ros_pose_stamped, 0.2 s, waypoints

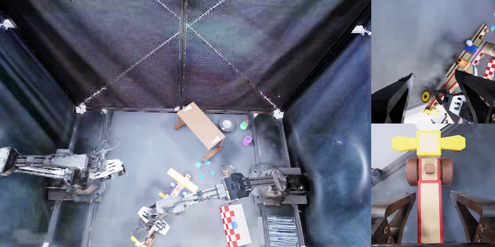R -217 132 50, -35 27 -90, 58 81 1, 57. L -1 269 183, 0 -42 -91, 19 -89 41, 57. Camera -228 6 1245, 42 -3 -91, 1 -100 3
right_pose: {position: {x: -0.2169, y: 0.1325, z: 0.0496}, orientation: {x: -0.296, y: -0.928, z: -0.076, w: 0.214}}
right_gripper: {position: 0.0568}
left_pose: {position: {x: -0.0006, y: 0.2688, z: 0.1828}, orientation: {x: 0.972, y: 0.095, z: -0.023, w: 0.216}}
left_gripper: {position: 0.0575}

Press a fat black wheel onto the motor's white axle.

right_pose: {position: {x: -0.2077, y: 0.1234, z: 0.0785}, orientation: {x: -0.296, y: -0.927, z: -0.078, w: 0.215}}
right_gripper: {position: 0.0572}
left_pose: {position: {x: -0.0006, y: 0.2687, z: 0.1828}, orientation: {x: 0.972, y: 0.095, z: -0.023, w: 0.216}}
left_gripper: {position: 0.0572}
